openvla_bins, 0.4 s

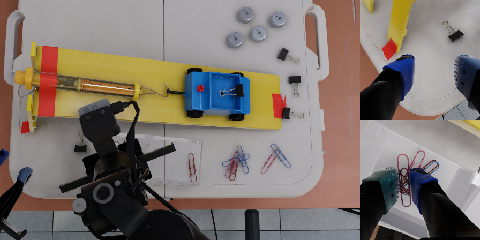R -95 53 602, -11 -19 97, 94 -35 4, 9. L -239 66 547, 43 -49 76, 82 56 -11, 36. Camera 638, -2 -16 -99

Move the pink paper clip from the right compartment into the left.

128 128 128 128 127 127 42 128 128 128 128 128 128 94
